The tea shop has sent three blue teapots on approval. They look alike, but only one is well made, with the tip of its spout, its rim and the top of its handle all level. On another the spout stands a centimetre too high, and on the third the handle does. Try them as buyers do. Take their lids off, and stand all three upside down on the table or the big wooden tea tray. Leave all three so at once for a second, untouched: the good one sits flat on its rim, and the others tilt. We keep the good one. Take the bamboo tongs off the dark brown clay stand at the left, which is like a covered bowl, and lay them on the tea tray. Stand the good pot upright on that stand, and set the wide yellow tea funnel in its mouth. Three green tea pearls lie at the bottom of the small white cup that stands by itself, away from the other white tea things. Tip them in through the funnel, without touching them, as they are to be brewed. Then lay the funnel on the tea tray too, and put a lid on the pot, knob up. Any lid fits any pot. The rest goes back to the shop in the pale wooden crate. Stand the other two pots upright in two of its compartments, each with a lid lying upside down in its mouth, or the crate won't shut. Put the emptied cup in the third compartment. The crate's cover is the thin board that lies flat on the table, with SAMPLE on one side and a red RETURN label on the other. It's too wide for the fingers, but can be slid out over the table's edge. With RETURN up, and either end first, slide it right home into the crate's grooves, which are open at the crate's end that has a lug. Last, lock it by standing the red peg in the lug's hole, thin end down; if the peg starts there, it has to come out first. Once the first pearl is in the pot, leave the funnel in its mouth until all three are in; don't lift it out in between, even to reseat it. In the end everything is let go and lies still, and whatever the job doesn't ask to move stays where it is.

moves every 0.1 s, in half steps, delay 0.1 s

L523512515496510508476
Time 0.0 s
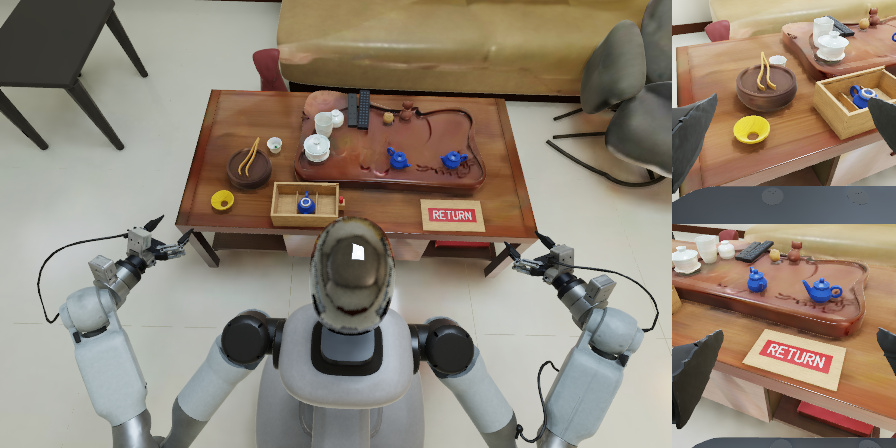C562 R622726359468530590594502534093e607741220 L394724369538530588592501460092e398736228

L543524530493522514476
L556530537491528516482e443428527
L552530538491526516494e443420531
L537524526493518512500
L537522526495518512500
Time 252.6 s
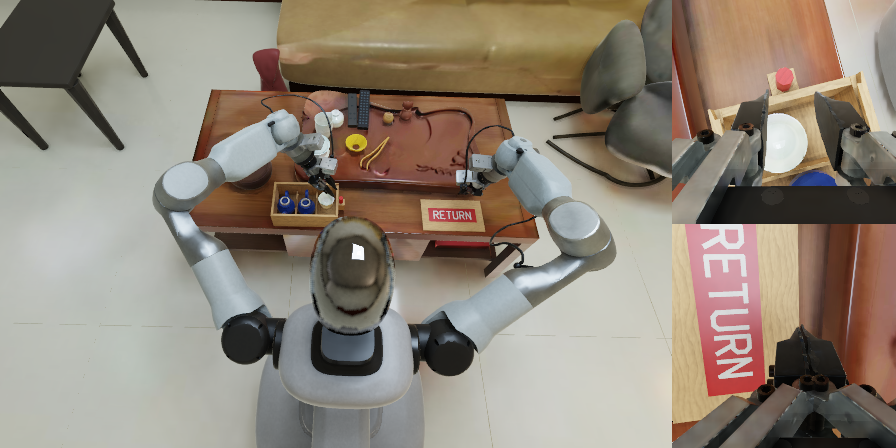C562 R608779424482596520504480598000e624669327 L500766418548587486472499404029e411677359

R502508500502498496500
hold
hold
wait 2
L510516500
L516528499
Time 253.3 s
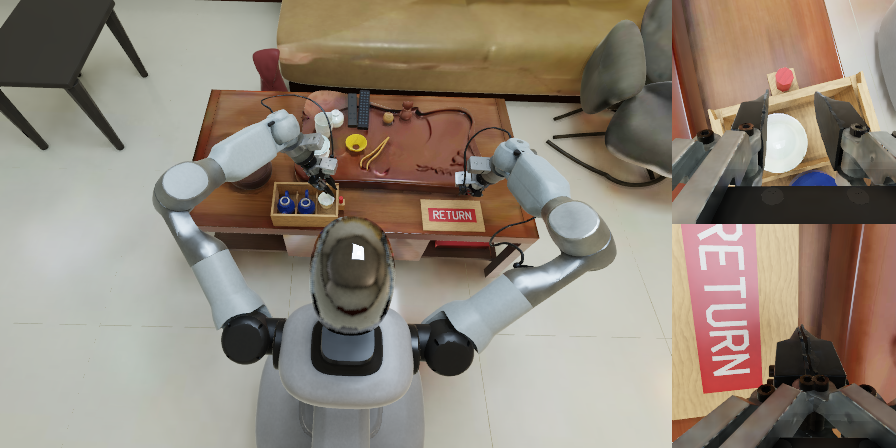C562 R609780424484596521503479598000e624669327 L500766419548587486472500404029e412677359

L518532493
L516524495
L514520495
L510518496
L508514496
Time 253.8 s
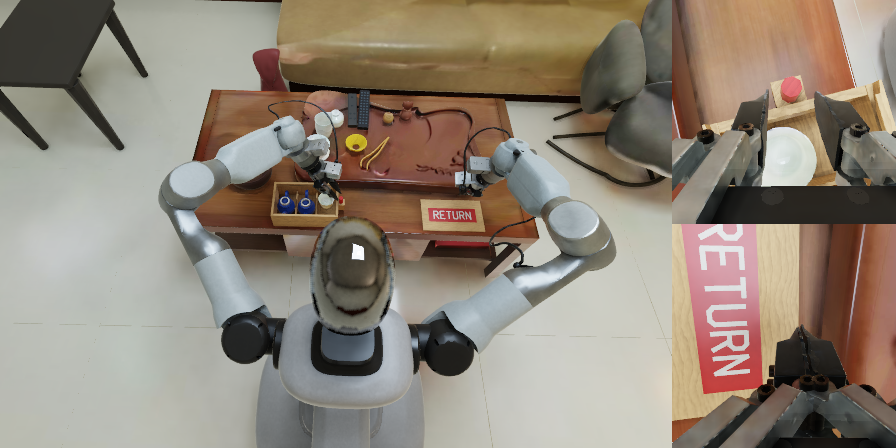C562 R609780424484596521503479598000e624669327 L504772418548587486472500404028e413679361

L508512496
L508512496
L506512496
L506512494
L506510496
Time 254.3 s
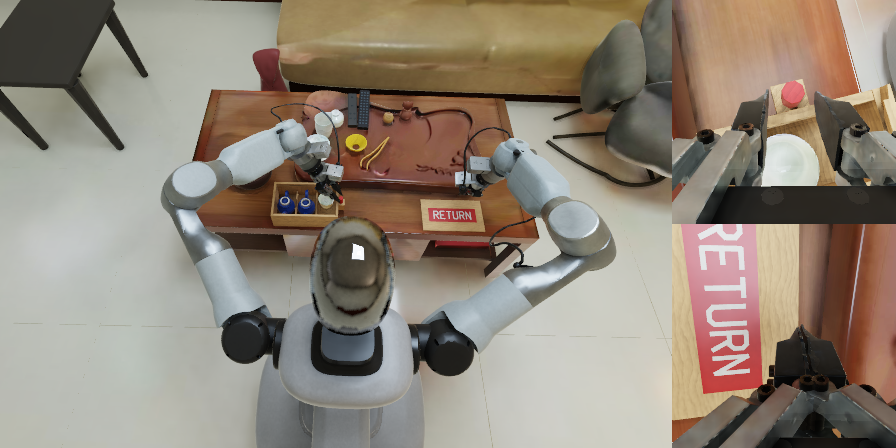C562 R609780424484596521503479598000e624669327 L505775418548587486472500404028e414680362

L504508496500502502494
L502504498500502502494
L500502498500500500488
L500500500500500500488
L500500498500500500488
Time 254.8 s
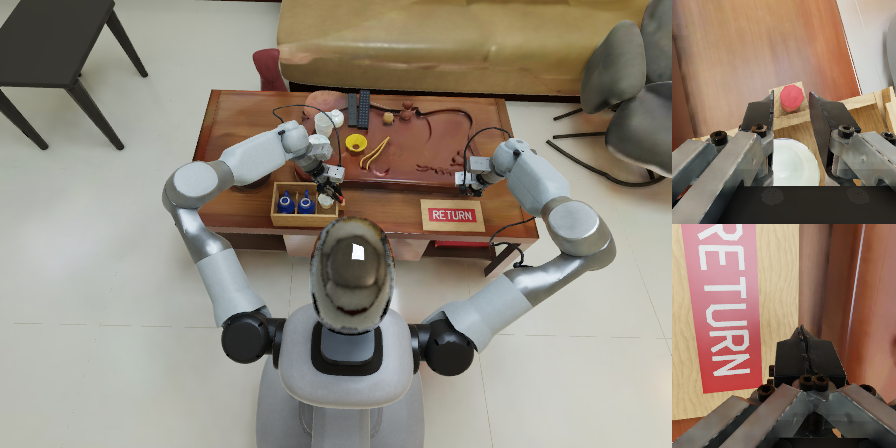C562 R609780424484596521503479598000e624669327 L505776418547587486472500404019e415680362

L502500498500500500490
L502500500500500500492
L500500500500500500495
L500500500500500500495
L500500500500500500504
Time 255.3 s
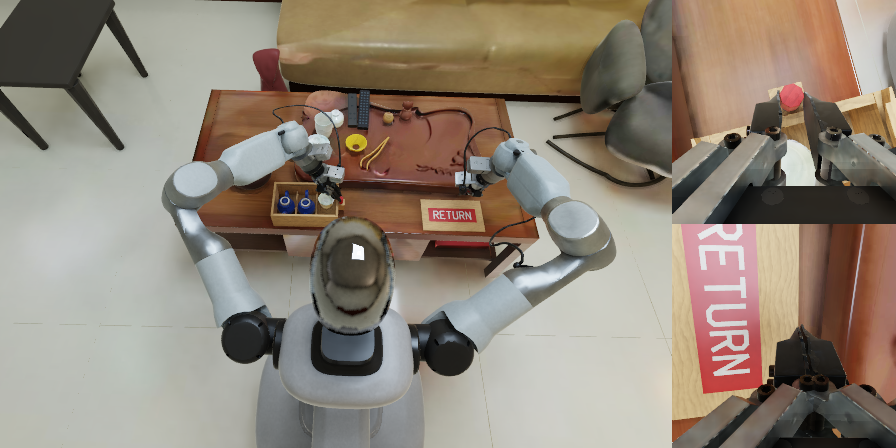C562 R609780424484596521503479598000e624669327 L505776417547587486472500404014e414680362

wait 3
L500492500
L500484500
L502466500
L502452500
L492430498500496492500
L482416499499490484500
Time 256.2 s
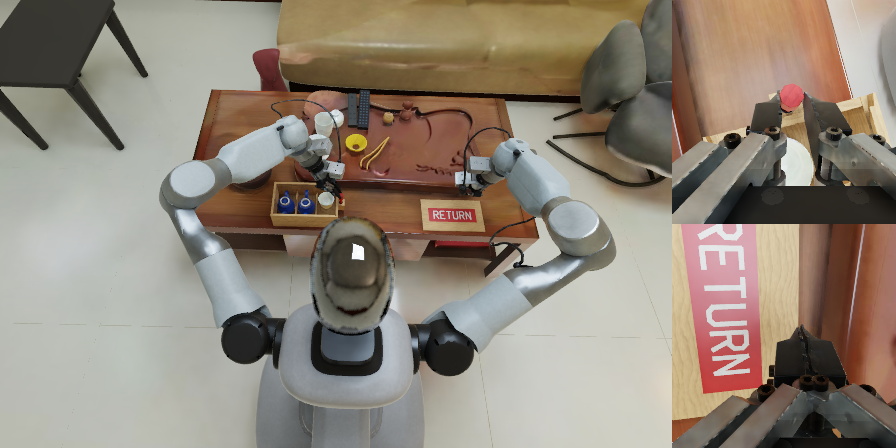C562 R609780424484596521503479598000e624669327 L505768417548586486472500404014e412678360

L458428496497484476500
L441446489497482470500
L431468489497482468500
L435476487497484470500
L455488488497490480500
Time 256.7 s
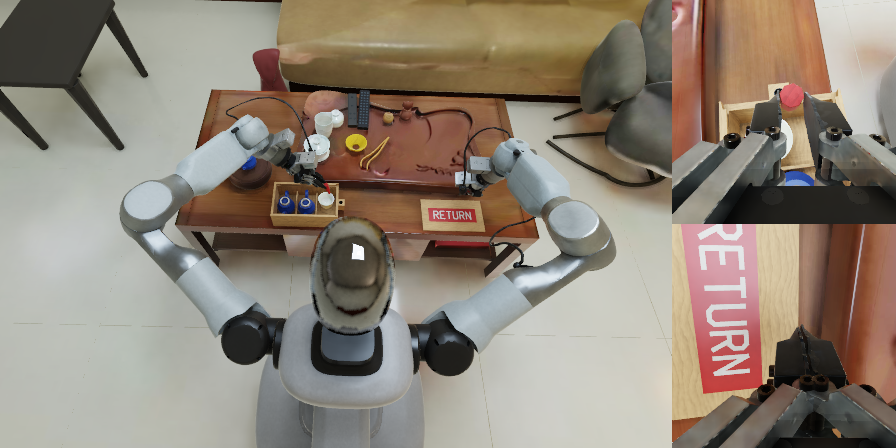C562 R609780424484596521503479598000e624669327 L492753416569572493487503401014e393681346

L455492490497490480500
L453492488497490478500e450544452
L448496492495488480500
L476496493497494488500
L482494495500496490500
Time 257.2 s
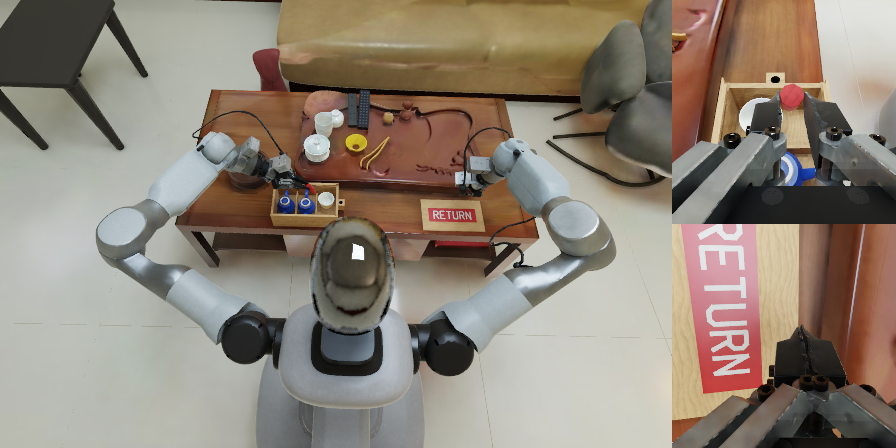C562 R609780424484596521503479598000e624669327 L479752415581559499497502400014e381690334

L480494493499496488500
L474498495498494490500
L482498495498496492500
L488498495500496492500
L488500497500496494500
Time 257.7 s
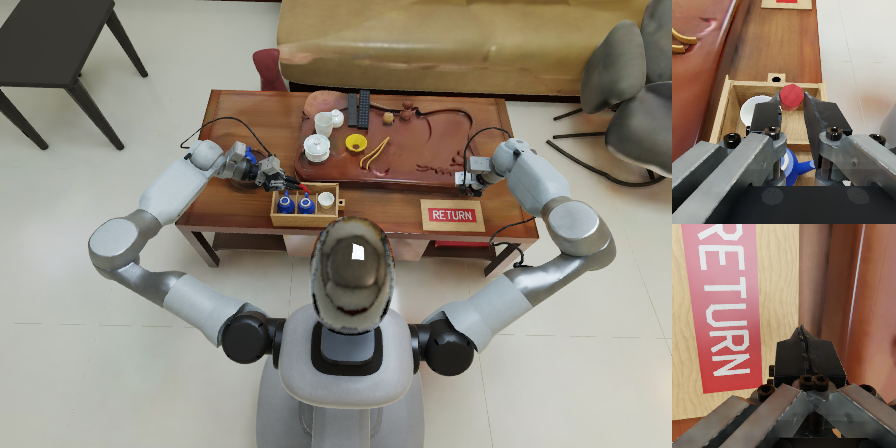C562 R609780424484596521503479598000e624669327 L474750414585552502502501400014e377694329

L490500496
L492500496498498496500
L492500496
L490502496498498496500
L492500498
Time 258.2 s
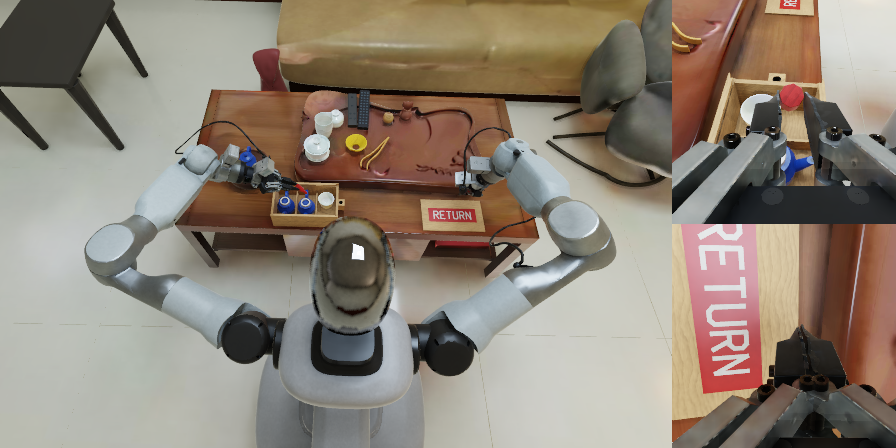C562 R609780424484596521503479598000e624669328 L471750413587549504504500400014e375695327

L496502498
hold
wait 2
R499516516492500500500
R497532530482500501500
R495544530484500499500
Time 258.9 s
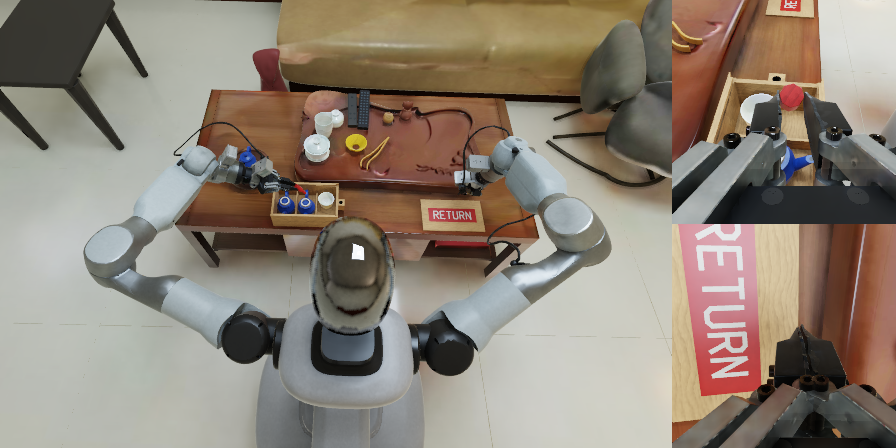C562 R608783426483597516502484599000e622670331 L470750413588548504505500400014e375695326

R497548524494502498500
R494548510
R492546504
R492532502
R492524502
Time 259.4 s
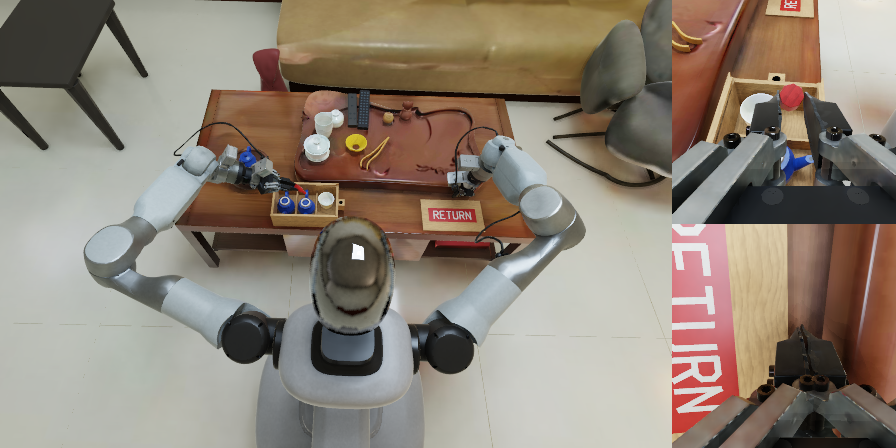C562 R607794430484598512503489599000e617676342 L470750413588548504505500400014e375696326

R494510504
R496502502
R495502488
R495502474
R496502460
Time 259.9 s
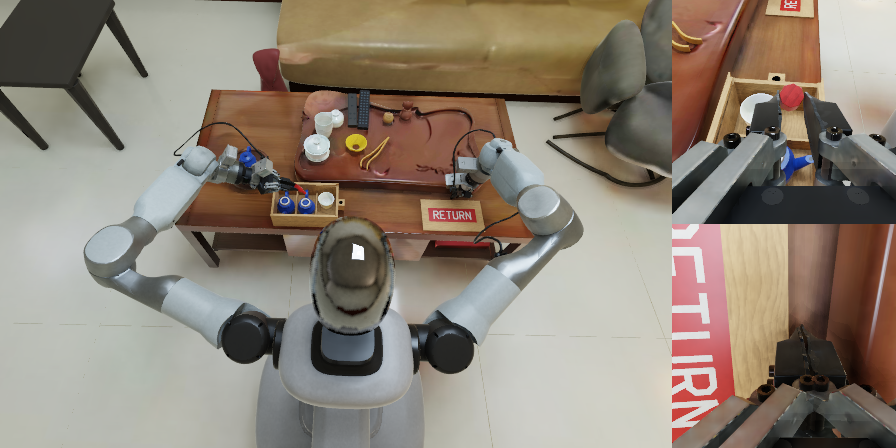C562 R607796429484598512503488599000e617677342 L470750413588548504505500400014e375696326

R498502454
R498502450
R496502450e530496461
R494502456e528500465
R492502460
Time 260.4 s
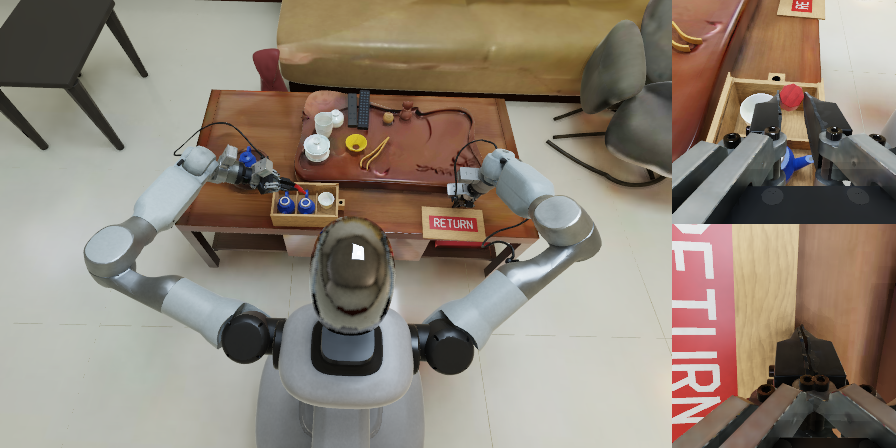C562 R607796420485598512503488599000e623674334 L470750413588548504505500400014e375696326

R493502474
R497502488
R502468492
R504436492
R506416500
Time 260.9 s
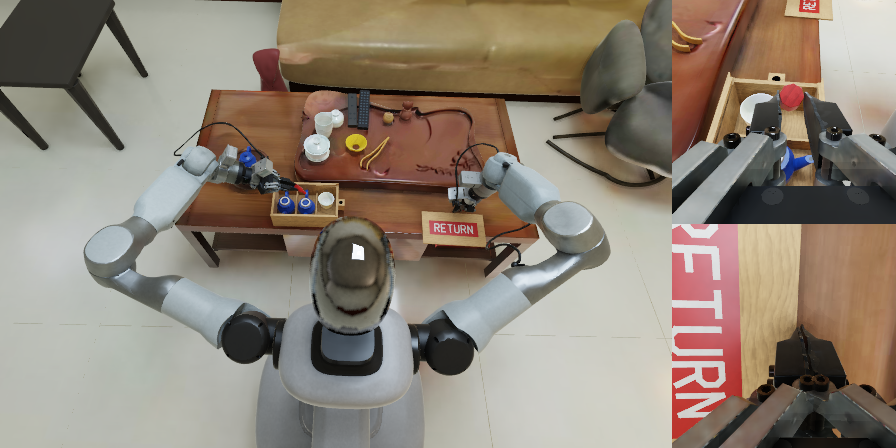C562 R607792415484598511503489599000e625673329 L470750413588548504505500400014e375696326

R504418498
R502452498
R498484500
R498502496
R498502496
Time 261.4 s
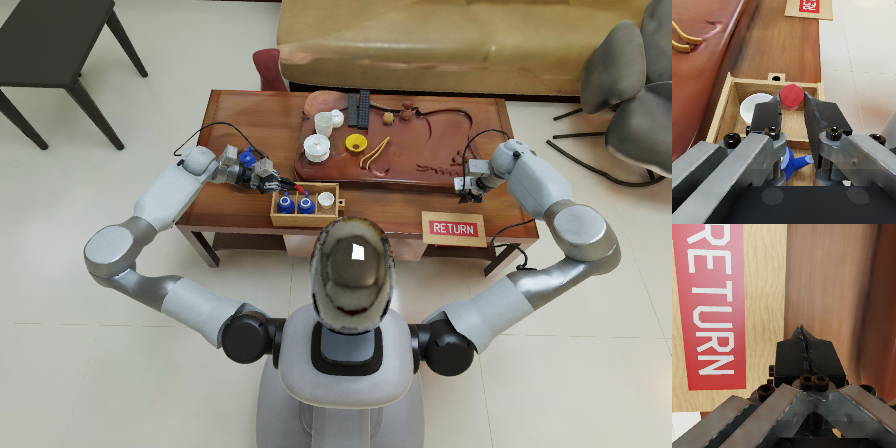C562 R607780415484598512503488599000e627669322 L470750413588548504505500400014e375696326

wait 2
R505490484514498503530
R511480469530494505530
R508482456534492506524
R498488452534492506508
R500492452536492508500
R504494458530494507500
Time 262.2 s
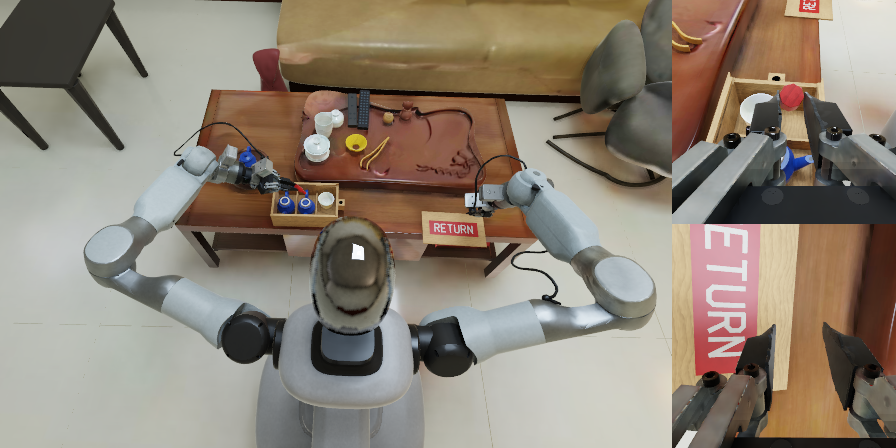C562 R612777407481591536499463593030e638676297 L470750413588548504505500400014e375696326

R487496475520494507500
R491492476526494507500
R506496464534492504500
R519506445534494504500
R519512441532494502500
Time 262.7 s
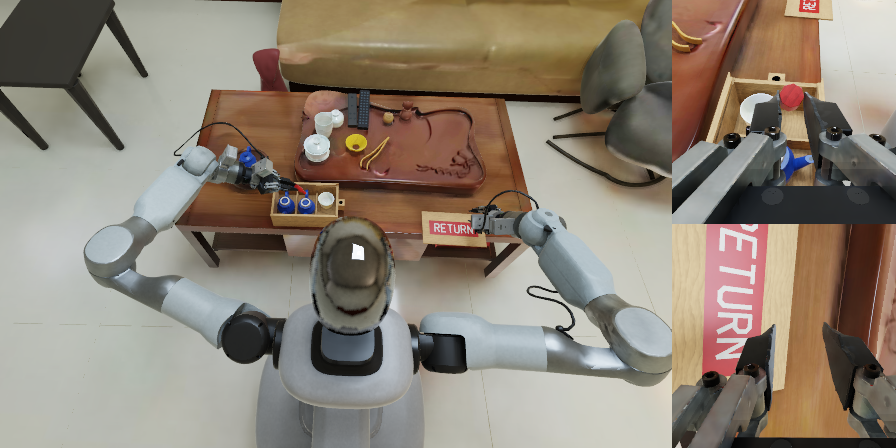C562 R613775400474576559496438578030e640680275 L470750413588548504505500400014e375696326

R515514443532494504500
R511514445532494506500
R514520449530496505500
R514522451532496504500
R512526455532494506500
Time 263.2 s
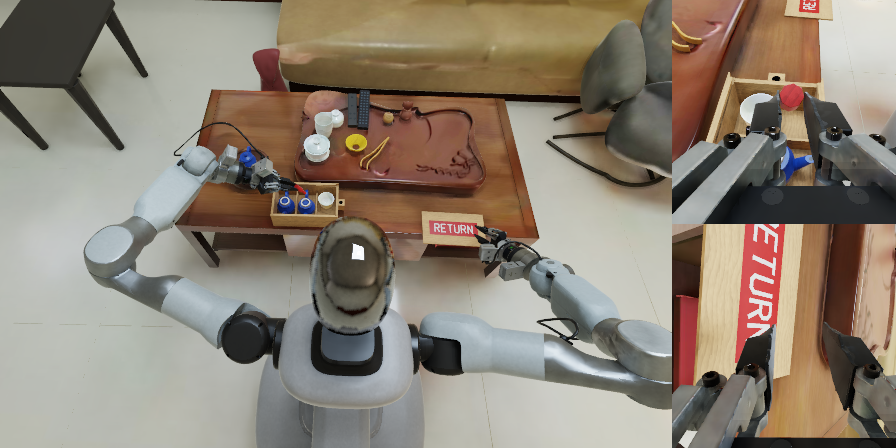C562 R616778388467553578494416554030e636672268 L470750413588548504505500400014e375696326

R514534457532494506500
R516538465532496504500
R515544469532496504500
R511544479530496505500
R509544486524496503500
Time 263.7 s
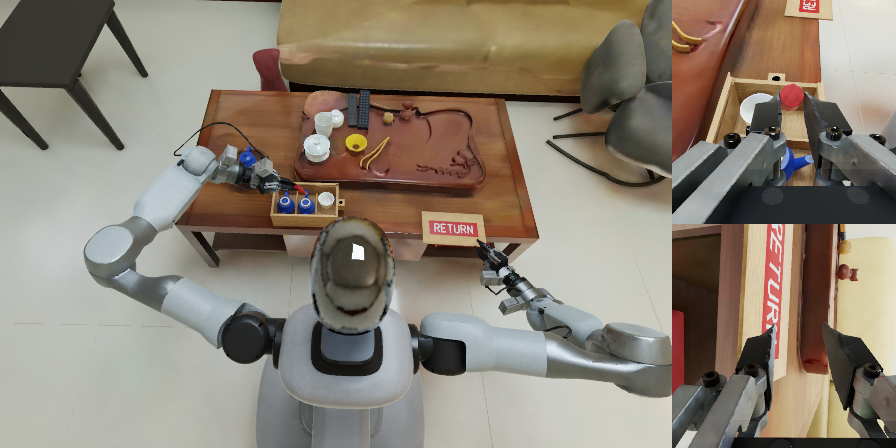C562 R617784380460523589497403524030e641684272 L470750413588548504505500400014e375696326

R508536492520496501500
R508522496510498500500
R504520498508498500500
R502514502512498499500
R500520500510498502500
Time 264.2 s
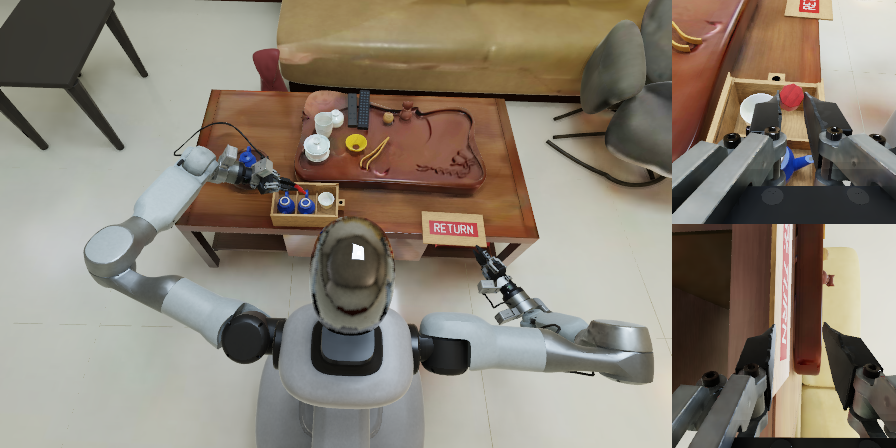C562 R618790379458509590498400509030e645698278 L470750413588548504505500400014e375696326

R502514500508498500500
R502514500506498500500
R502512500506498500500
R502514500508500500500
R502512500508500500500
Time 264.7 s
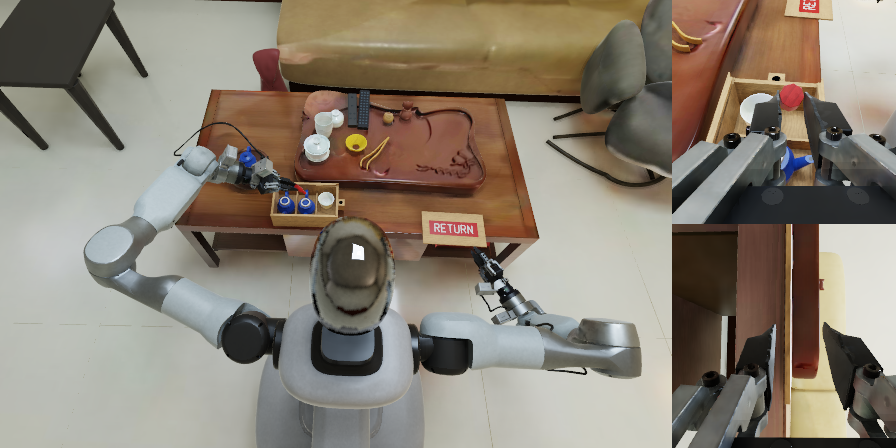C562 R618793379456502590499400502030e646705281 L470750413588548504505500400014e375696326

R500510498
R502504498
hold
hold
R493502516
R487502531
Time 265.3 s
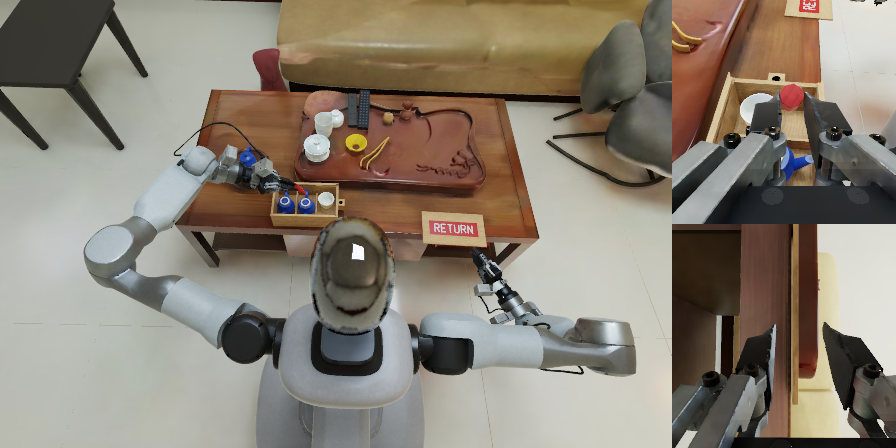C562 R617794380456500590499400500030e646709282 L470750413588548504505500400014e375696326

R484496535
R487494531
R487494525
R489494521
R491496516
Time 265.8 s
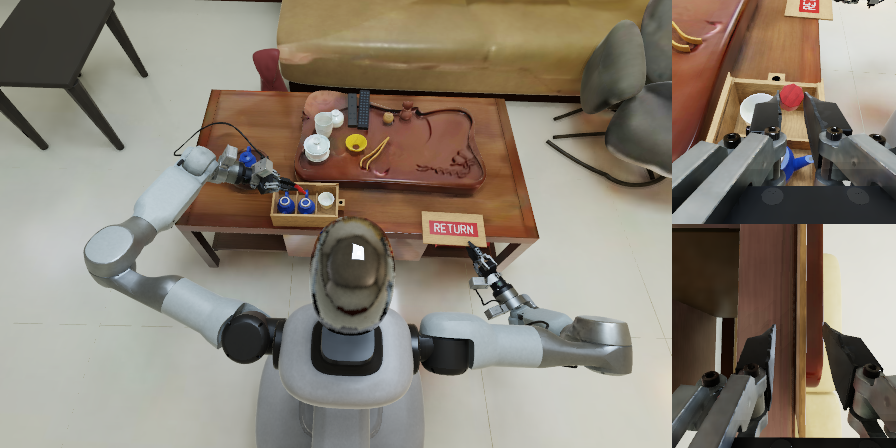C562 R614795386456500590499400500030e646711283 L470750413588548504505500400014e375696326

R493496514
R495496514
R495494514
R495496514
R495496512
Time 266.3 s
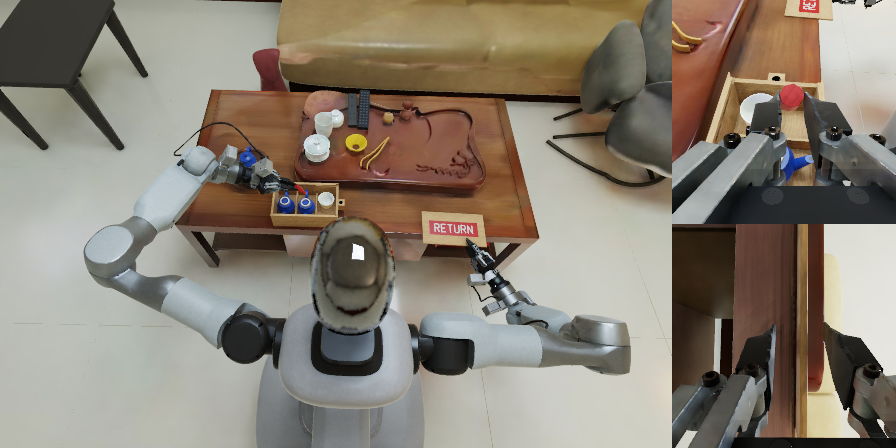C562 R613795389456500590499400500030e646711283 L470750413588548504505500400014e375696326

R496496508
R498496506500500502470
R498496504500500502470
R498496504500500500480
hold
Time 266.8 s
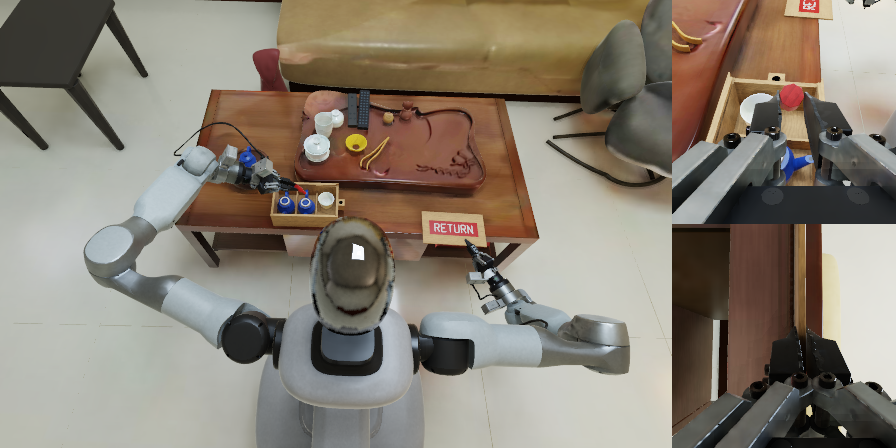C562 R612794390456500590499400499004e646712283 L470750413588548504505500400014e375696326

hold
hold
hold
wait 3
R499476488
R501450476
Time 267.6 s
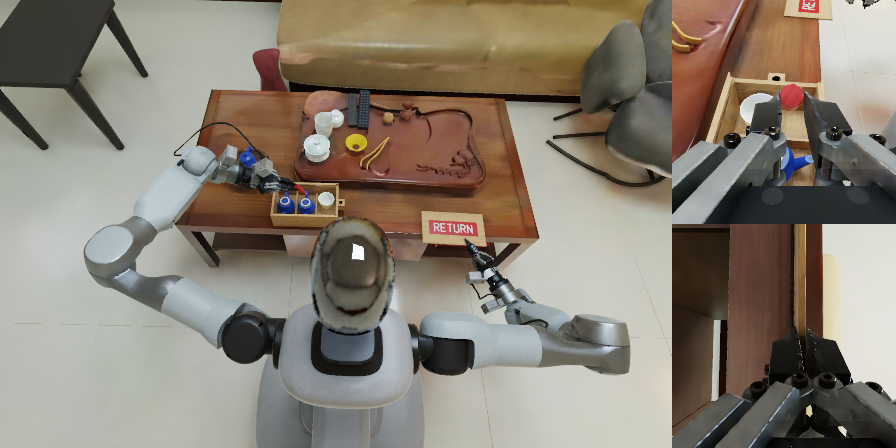C562 R612794390456501590499400500004e646711283 L470750413588548504505500400014e375696326

R469436481
R434436493502498504497
R414452506502496506497
R423468514
R425476516
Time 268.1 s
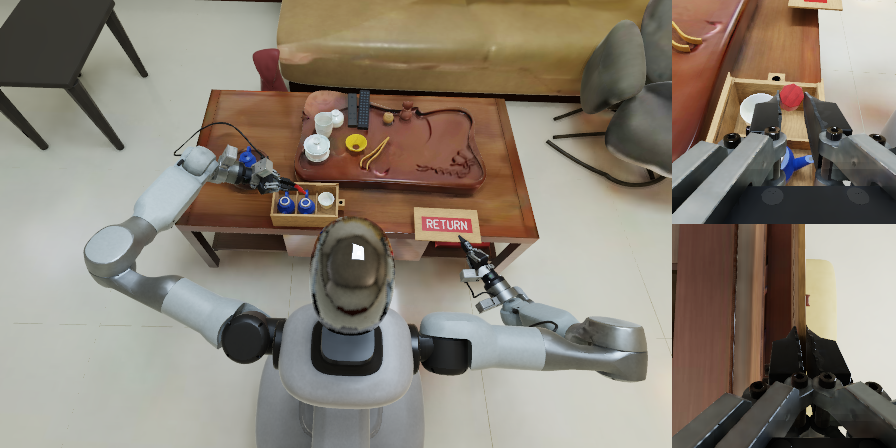C562 R602782388456501590498400500004e645701279 L470750413588548504505500400014e375696326

R425480518
R423482520502496504497
R423484522
R425486522
R423486522
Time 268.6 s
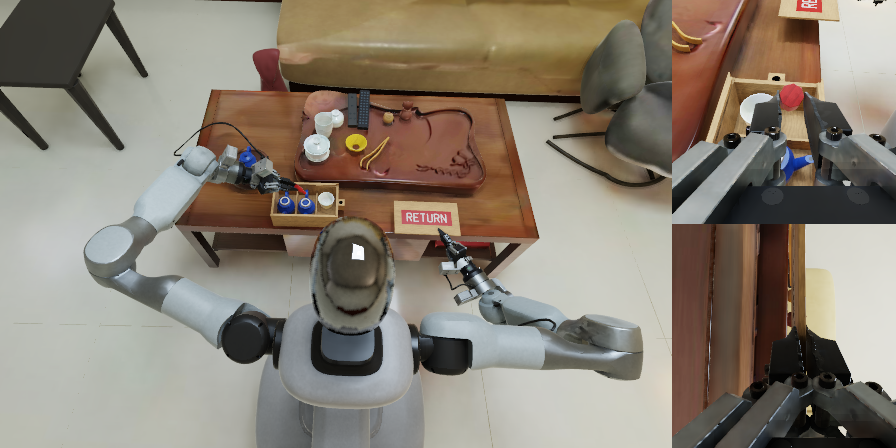C562 R584780393455501589498400500004e646705281 L470750413588548504505500400014e375696326

R423486522
R423486524
R423486524502496502497
R423484524
R453486514
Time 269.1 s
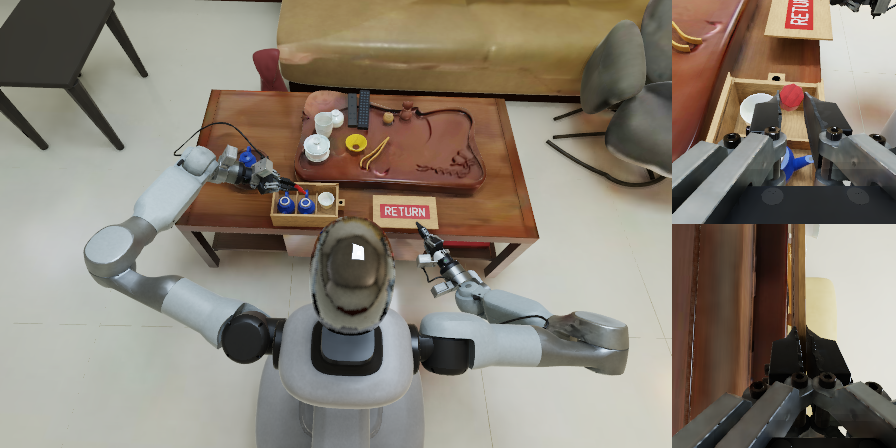C562 R566779399454502589498400501004e646714284 L470750413588548504505500400014e375696326

R451486514
R441492523
R429484521502496504497
R453486514
R463488514
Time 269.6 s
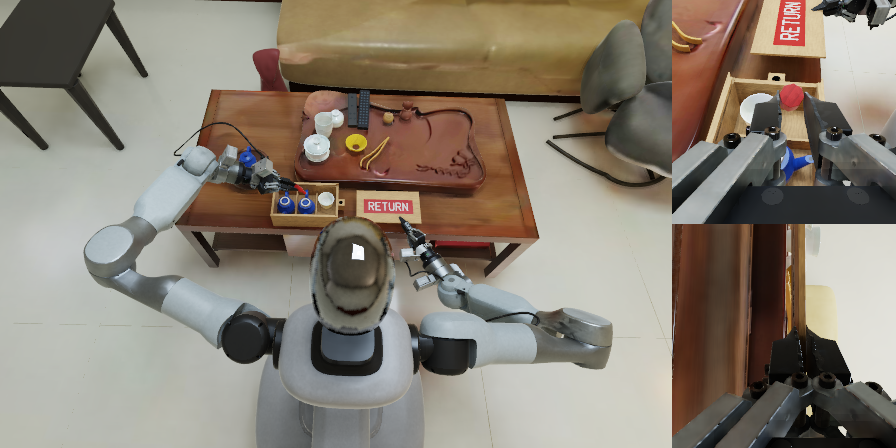C562 R553778403453501588498400501004e645724288 L470750413588548504505500400014e375696326

R465490512
R462488510
R470488509e492530504
R474488507
R482492505
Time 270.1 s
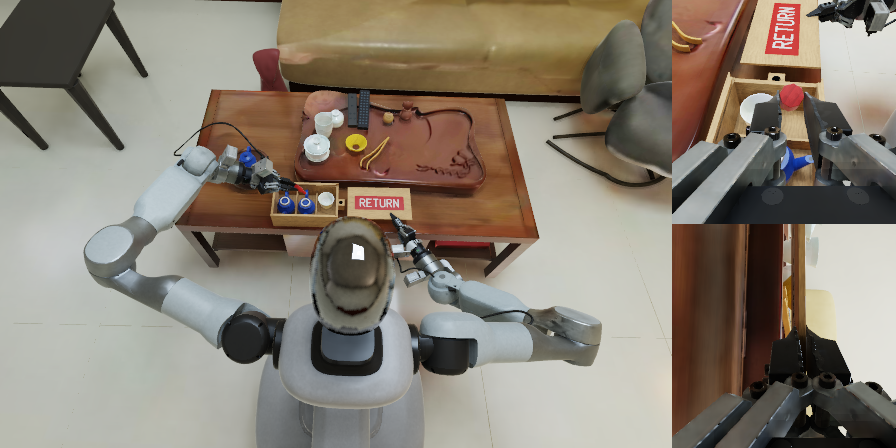C562 R546778406453501588498400500004e643730291 L470750413588548504505500400014e375696326

R484494503
R486494503
R486492505
R486490505
R486490505
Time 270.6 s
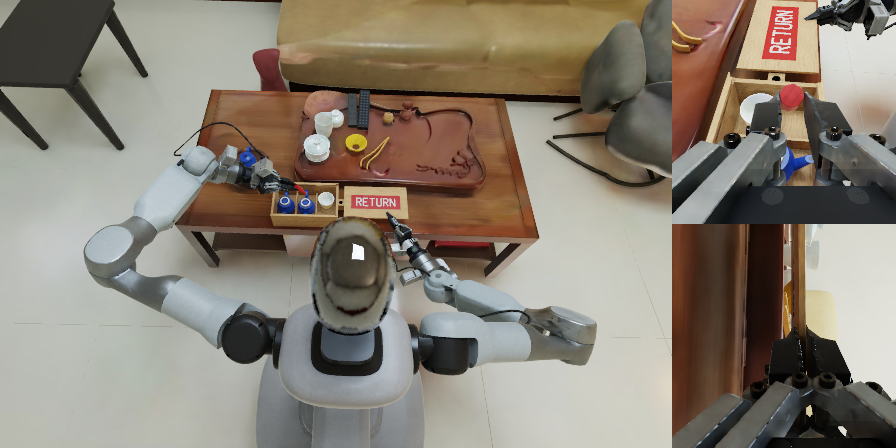C562 R543778407453501588499400501004e642733292 L470750413588548504505500400014e375696326

R488490503
R492490500
R494492500
R496492500
R496492500
R496492500
R496492500
R496492500
R496494500
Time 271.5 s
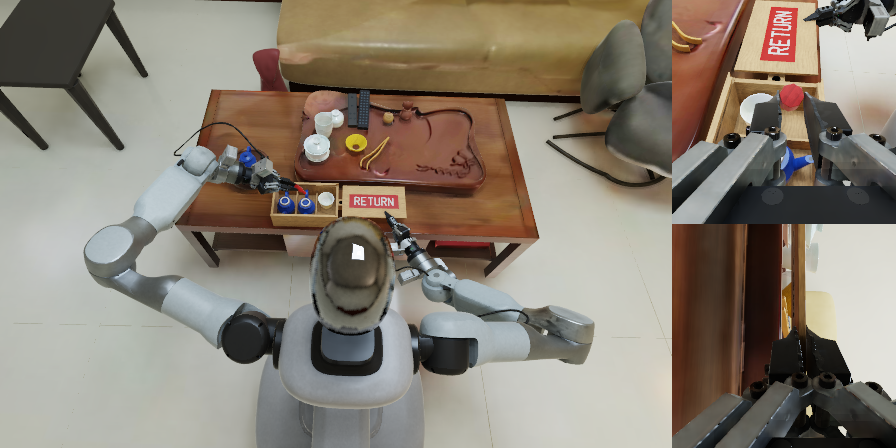C562 R542777408453501588499400500004e642734292 L470750413588548504505500400014e375696326

R498496500
hold
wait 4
R494500500
R490502498
R484502499
